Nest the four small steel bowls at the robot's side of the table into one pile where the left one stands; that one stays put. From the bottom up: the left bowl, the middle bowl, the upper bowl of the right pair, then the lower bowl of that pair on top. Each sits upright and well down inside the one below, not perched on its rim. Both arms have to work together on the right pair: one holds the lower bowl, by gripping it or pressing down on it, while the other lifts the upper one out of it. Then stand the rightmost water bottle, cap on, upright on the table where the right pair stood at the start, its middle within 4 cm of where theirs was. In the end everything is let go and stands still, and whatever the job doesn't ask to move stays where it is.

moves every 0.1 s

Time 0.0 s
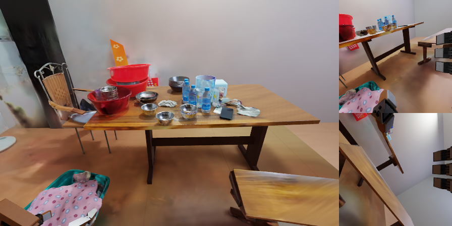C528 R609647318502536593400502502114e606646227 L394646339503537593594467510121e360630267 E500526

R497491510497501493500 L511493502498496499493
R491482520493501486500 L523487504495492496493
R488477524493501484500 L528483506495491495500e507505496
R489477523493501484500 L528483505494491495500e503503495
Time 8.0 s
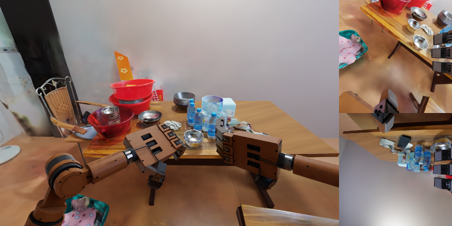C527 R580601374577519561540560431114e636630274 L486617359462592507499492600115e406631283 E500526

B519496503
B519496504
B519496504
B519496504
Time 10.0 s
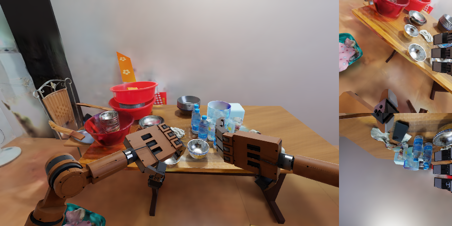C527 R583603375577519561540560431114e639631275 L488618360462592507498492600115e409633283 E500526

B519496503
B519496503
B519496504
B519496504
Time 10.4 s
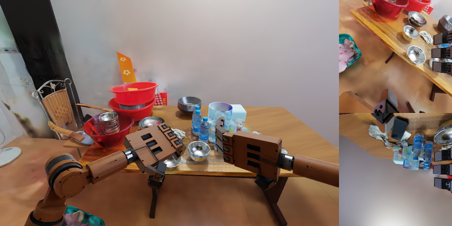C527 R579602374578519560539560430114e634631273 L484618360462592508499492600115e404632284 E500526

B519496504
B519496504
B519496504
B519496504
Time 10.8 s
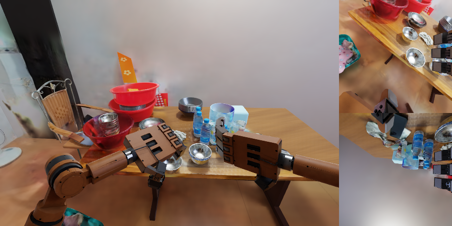C527 R580602375578519560539560430114e636630275 L486617361462592508500492600115e405632286 E500526

B519496503
B519496503
B519496503
B519496504
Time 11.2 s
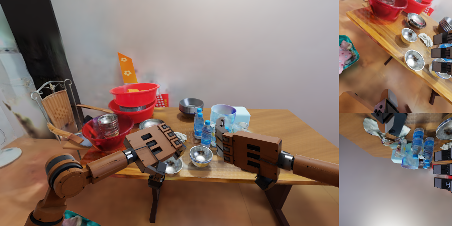C527 R576602376578519559539560430114e630630275 L481617363462592508501492600115e399632289 E500526

B519496504
B519496504
B519496504
B519496504
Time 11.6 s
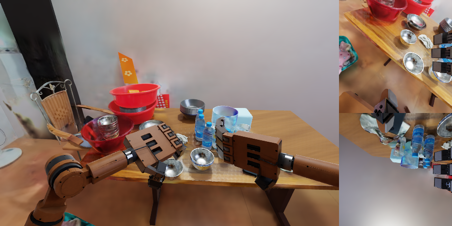C527 R583599375578519560539560430114e638628275 L488614361462592508500492600115e408629286 E500526

B519496503
B519496503
B519495503
B519495504
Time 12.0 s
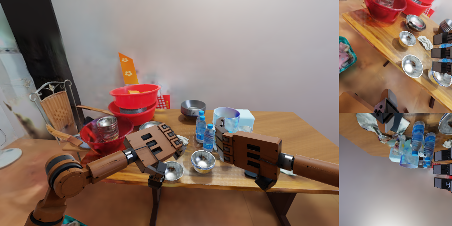C527 R579596375577519560539560430114e634624275 L484611361462592508499492600115e404626286 E500526

B519496504
B519496504
B519496504
B519496504
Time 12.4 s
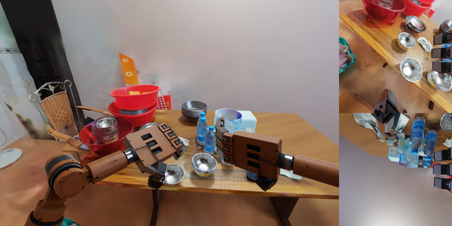C527 R579602377577519560540560430114e635631277 L485617363462592507499492600115e404632287 E500526

B519496503
B519496503
B519496503
B519496504
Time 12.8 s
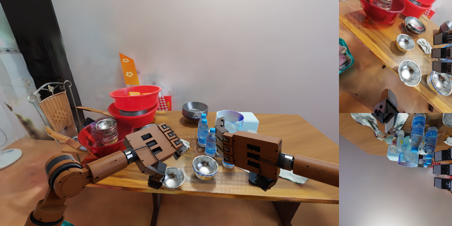C527 R581601374576519562541560431114e639630275 L487617357462592507497492600115e409631280 E500526

B519496504
B519496504
B519496504
B519496504
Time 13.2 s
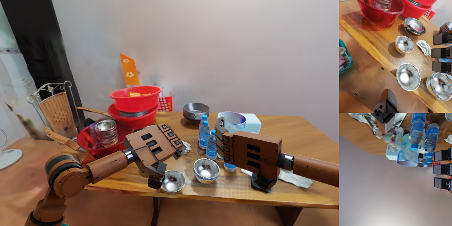C526 R575600372578519560539560430114e630628271 L480615358462592508500492600115e399630284 E500526

B519496504
B519495503
B519495503
B519495504
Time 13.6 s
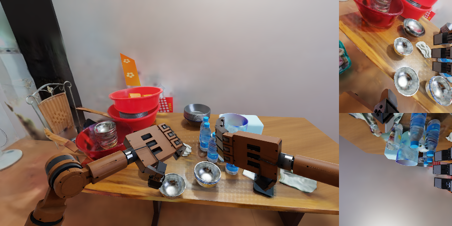C526 R578598374578519560539560430114e633627274 L483614360462592508499492600115e403628285 E500526

B519496504
B519496504
B519496504
B519496503
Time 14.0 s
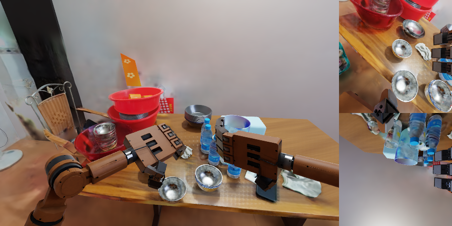C527 R579601373578519560539560430114e634630272 L484617359462592508500492600115e404631283 E500526

B519496503
B514497503
B509497502
B505498501
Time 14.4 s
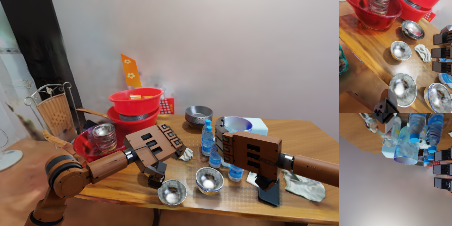C527 R581603373577519561540560431114e637632273 L486619358462592507498492600115e407633282 E500526

hold
hold
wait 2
L502505500e503503494
L507518500e511511480
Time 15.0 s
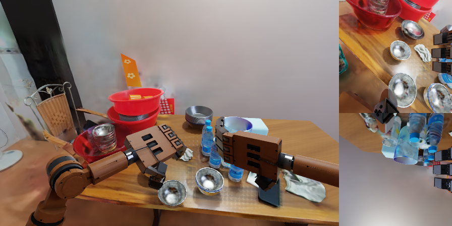C527 R581603373577519561540560431114e637632273 L487620358462592508499491600115e408635279 E500526

L511532498e519517465
L512540495e522519456
L511539494e521515457
L507527495e514509470
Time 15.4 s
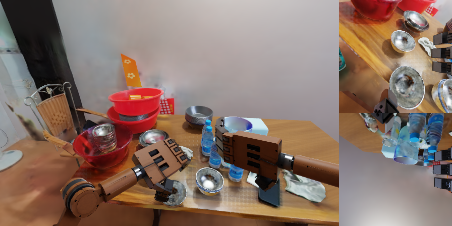C527 R581603373577519561540560431114e637632273 L491635357461592507499492600115e416641265 E500526

L503511497e506503487
hold
hold
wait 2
L500509501e495502496
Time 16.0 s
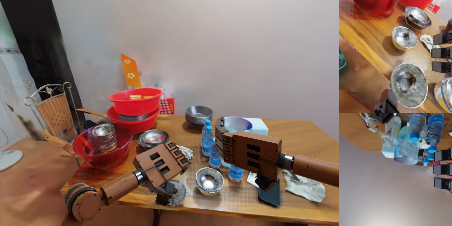C527 R581603373577519561540560431114e637632273 L492637357462592507498492600115e416642262 E500526

L499530502e485505489
L497535501e481506488
L498520499e489503493
L499504500
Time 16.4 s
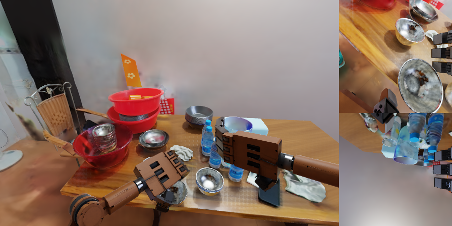C527 R581603373577519561540560431114e637632273 L491648357462592506498493600115e412643259 E500526

hold
hold
hold
L503500504501500500494
L505500508501499500494
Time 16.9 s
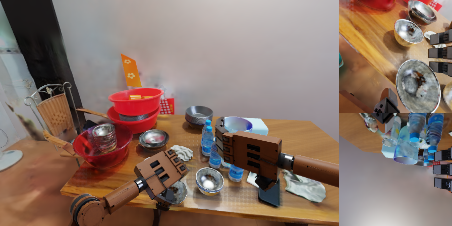C527 R581603373577519561540560431114e637632273 L491648358462592507498491600108e412643259 E500526

L503499505500499500476
L501499501500500500473
L500499500
L500498500
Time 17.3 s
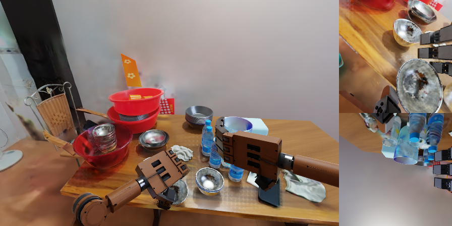C527 R581603373577519561540560431114e637632273 L492648359461592507498492600082e413643260 E500526

L500487500
L500476500
L491470514
L482470527
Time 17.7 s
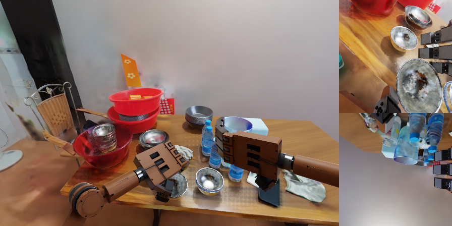C527 R581603373577519561540560431114e637632273 L490638362462592507498492600082e415640266 E500526

L479469533
L480469532
L479469532
L479469532
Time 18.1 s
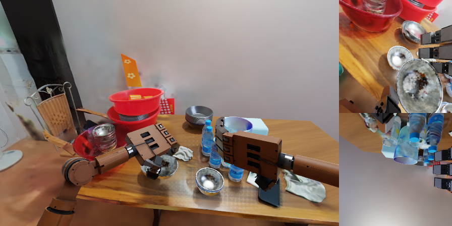C527 R581603373577519561540560431114e637632273 L481626376462592507498491600082e412634280 E500526

L488481519
L497493505
hold
hold
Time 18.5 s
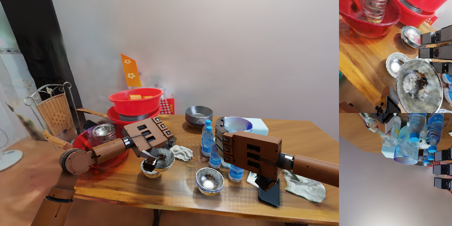C527 R581603373577519561540560431114e637632273 L479623379462592508498491600082e411631285 E500526

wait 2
L499502502499501501500e499498502
L496508508498503501500e496496506
L491515516497505501500e492493511
L486518522495506500500e489490514
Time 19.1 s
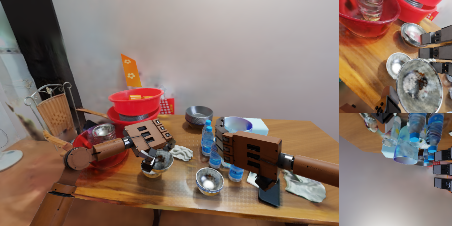C527 R581603373577519561540560431114e637632273 L476628383460592506504495600082e409630287 E500526

L483516525495506499500e488487517
L481511526496506497500e487487517
L481507524497505495500e488487515
L483503520498503495500e491489512
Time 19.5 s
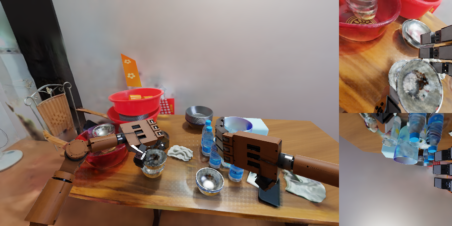C527 R581603373577519561540560431114e637632273 L468633394464593505511499599082e404625293 E500526

L490500513499501497500e494493508
L497499505e498496503
hold
hold
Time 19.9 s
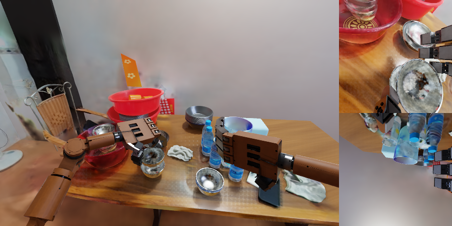C527 R581603373577519561540560431114e637632273 L466633396466594504511500599082e403624295 E500526

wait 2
L499508501e500502498
L497525504e502506494
L496529503e502507492
L498516500e501504496
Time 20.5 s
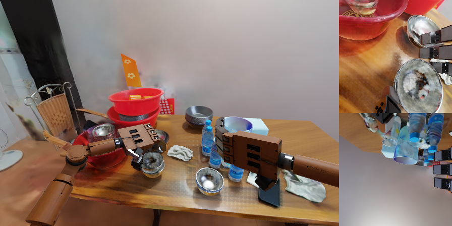C527 R581603373577519561540560431114e637632273 L465642397465594504512500599082e403626293 E500526

L500504499
L501499500
hold
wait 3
L500500500500500499534
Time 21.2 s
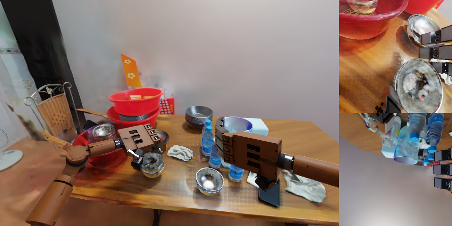C527 R581603373577519561540560431114e637632273 L465642397466594504511500599093e403626293 E500526

L500499500500500499534
L500499500500500500511
hold
hold
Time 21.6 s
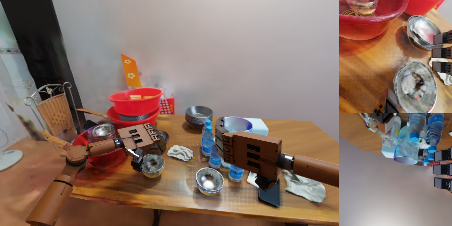C527 R581603373577519561540560431114e637632273 L465642397466594504511500599115e403626293 E500526

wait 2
L498493497
L496486495
L497466497
L498450499
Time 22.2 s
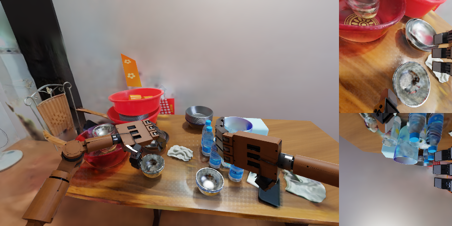C527 R581603373577519561540560431114e637632273 L465632395467594503512501599114e402624295 E500526

L499442502
L499443502
L499443501
L499443501
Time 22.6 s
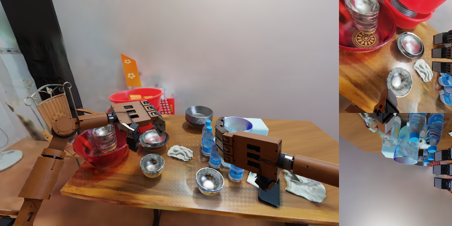C527 R581603373577519561540560431114e637632273 L465609396467594504512500599114e401613304 E500526

L499442501
L499442501
L499442501
L500442501
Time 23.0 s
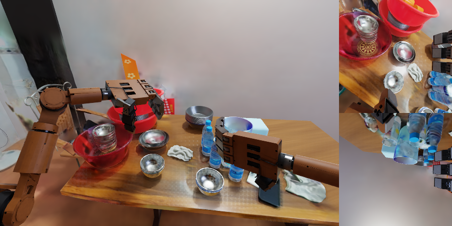C527 R581603373577519561540560431114e637632273 L464585396467594504511500599114e401598313 E500526

L500442501
L500442500
L500442500
L500442500e515452510
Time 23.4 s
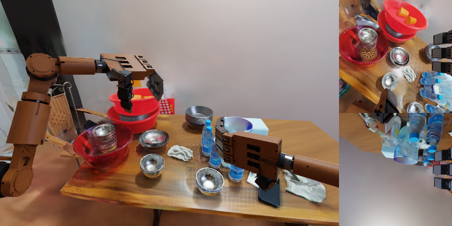C527 R581603373577519561540560431114e637632273 L464561396467594504511500599114e405580318 E500526

L500442500e533451506
L501442499
L502466498
L504491497497501499500
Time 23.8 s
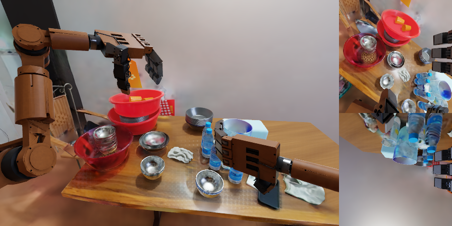C527 R578602372578519560539560430114e634628269 L463542396468594505513499599114e420562320 E500526

Re500501501
R500503500e500504501 Le502504499
R500504500e501504501 Le502504499
R500502500e500504501 Le501504500
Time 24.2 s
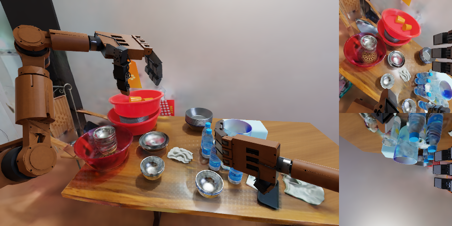C527 R579605371578519559539560430114e634631267 L463545396468594505513499599114e421564319 E500526

Re500504502 Le501504500
Re500503503 Le501505500
Re500503503 Le501504500
Re500503504 Le501504500
R489511497499498497500e494504496
R459538486498491491500e480514488
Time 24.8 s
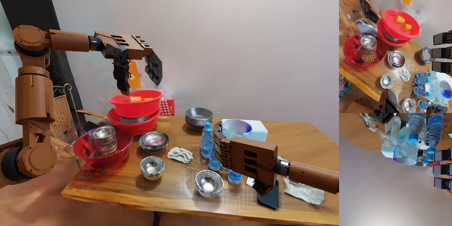C527 R576608370577515562543558431114e631633266 L464545396468594505513499599114e421564319 E500526

R425564470498483486500e466524476
R405572454498478485500e459526468
R408558448500478487500e461521469
R437534460501485492500e473513478
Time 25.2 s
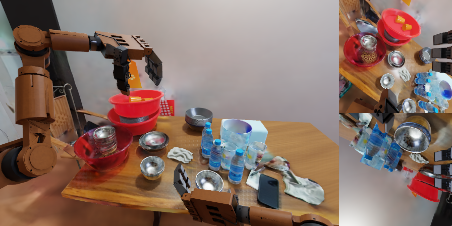C527 R541634353558503581572545447114e618642256 L464545396468594505513499599114e421564319 E500526

R474512482500494497500e488505491
R495501497
hold
hold
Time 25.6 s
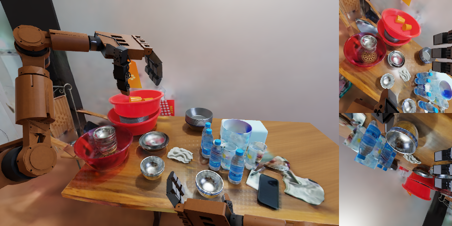C527 R537636351556502583574544449114e616643254 L464545396468594505513499599114e421564319 E500526

hold
R502508509e504499500
R509527529500499500500e512496504
R520540544e519493507
R524534538499502501500e516494506
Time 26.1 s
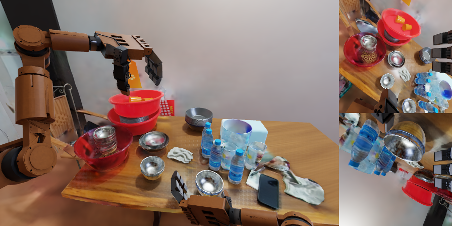C527 R542647363555501583574544450114e620641255 L464545396468594505513499599114e421564319 E500526

R513514518e508497503
R502502504
hold
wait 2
R499501501500499500489
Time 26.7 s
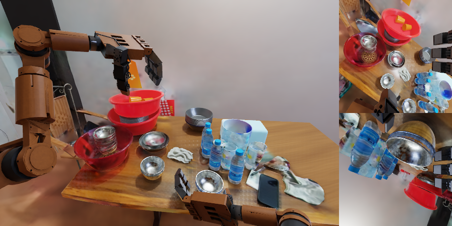C527 R544649366556502583573545449107e621641256 L464545396468594505513499599114e421564319 E500526

R497502503500499500489
R498500503501500500478
R500499501500500500474
R500498500
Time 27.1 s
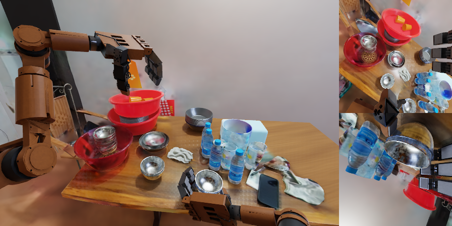C527 R544650366556502583574545449079e621641257 L464545396468594505513499599114e421564319 E500526

R499498500
R489488502
R478478504
R469473504501492500500
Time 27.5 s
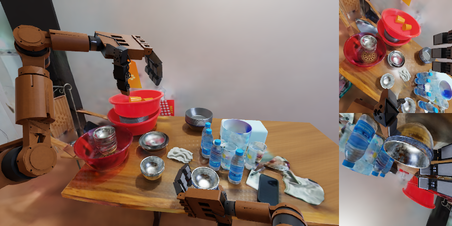C527 R537645367554503584575545451079e617640261 L464545396468594505513499599114e421564319 E500526

R466475504501484500500
R481485502500489500500
R495495501
Re496501498
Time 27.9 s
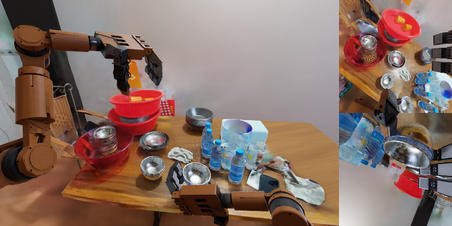C527 R531640368544502590580545460079e617637269 L464545396468594505513499599114e421564319 E500526

Re496502497
hold
hold
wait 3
R497504501500498499500e499500500
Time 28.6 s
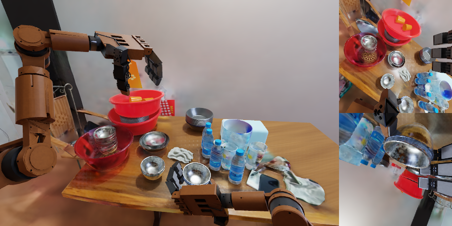C527 R531640368543502590580544460079e616638269 L464545396468594505513499599114e421564319 E500526

R487514502500493498500e497498505
R477524503499487499500e496496509
R472526502499484500500e495495512
R475522501499486502500e495495511
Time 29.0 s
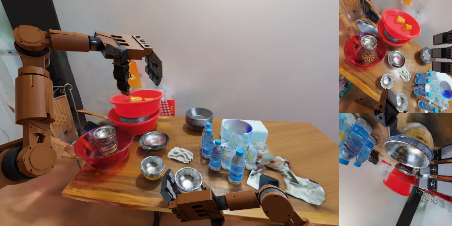C527 R522649370526501597587543476079e614636272 L464545396468594505513499599114e421564319 E500526

R483513500499491502500e497496507
R493505500499497501500e499498503
hold
hold
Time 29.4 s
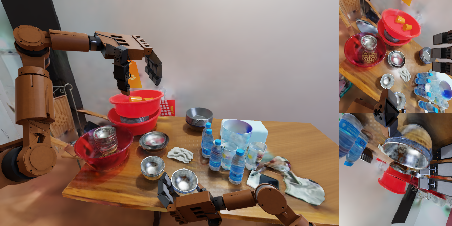C527 R519651370521502598587545480079e614636274 L464545396468594505513499599114e421565319 E500526

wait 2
L501505502500499500500e501504500
L505519506499497499500e502515499
L510538512498495498500e503531496
L515556515497494497500e503545492
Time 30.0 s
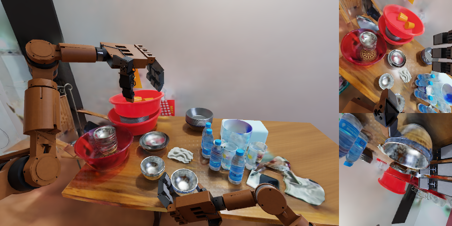C527 R519651370521502598587545480079e614636274 L466556400469595502508501600114e422574318 E500526

L519571513496493497500e504556487
L524581507496493496500e505564479
L529587499496493494500e505569470
L533589489496494492500e505570461
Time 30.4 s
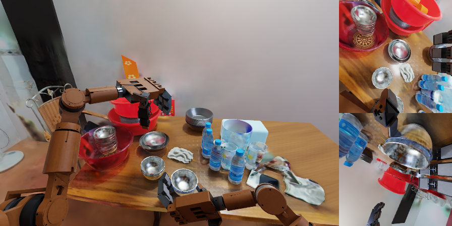C527 R519651370521502598587545480079e614636274 L477590402476597494498506600114e423600308 E500526

L535585478496495491500e505567453
L537578468496495491500e505561447
L536568460496495490500e505553443
L533556457496496489500e504544442
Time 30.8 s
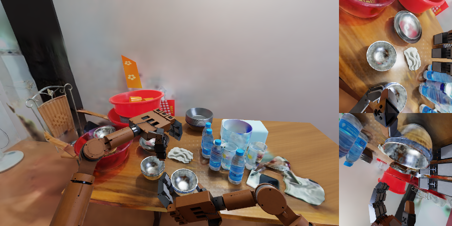C527 R519651370521502598587545480079e614636274 L492620388491599487493512599114e425624287 E500526

L529543458496497489500e503534447
L524531462497497491500e503525454
L517521470498497493500e502517464
L510511482498498496500e501509478
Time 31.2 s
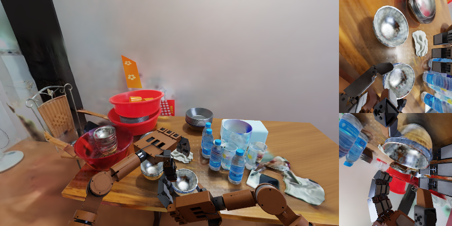C527 R519651370521502598587545480079e614636274 L500632374503599483491517598114e426634270 E500526

L503504493e501503492
hold
hold
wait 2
L504508499501501499500e494502499
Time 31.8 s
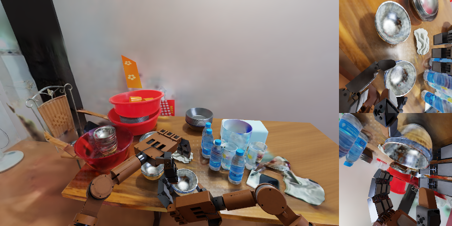C527 R519651370521502598587545480079e614636274 L501632373504599483490517598114e425635268 E500526

L509527497e483507495
L508545494e476509492
L503542494499499501500e480507493
L500519497e491503497
